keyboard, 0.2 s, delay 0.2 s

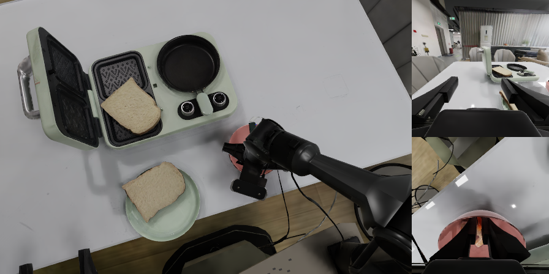R 119 735 142, 5 100 0, -95 4 32, 8. L -266 577 -72, -25 5 97, 97 2 25, 84. Camera 763, 1 96 27, 100 -1 0

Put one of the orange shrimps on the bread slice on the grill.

R> a3 r28 w1 i2 e1 j2 x2
